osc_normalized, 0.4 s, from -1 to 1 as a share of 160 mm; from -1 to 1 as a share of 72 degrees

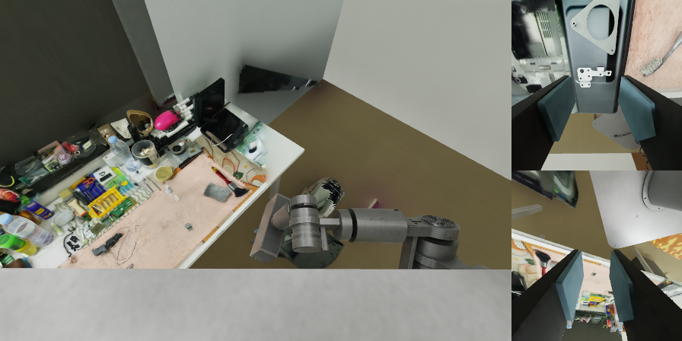R 305 -10 185, 9 29 -95, -95 31 1, 25. L 42 531 85, -2 -3 -100, 72 -69 1, 45. Base. Camera 72 1 875, 56 0 -83, 0 -100 1

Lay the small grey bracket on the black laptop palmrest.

[0.000, 0.000, 0.000, 0.000, 0.000, 0.000, 0.36, -0.019, 0.003, 0.004, 0.005, 0.005, 0.009, 0.02, 0.000, -0.001, -0.001]
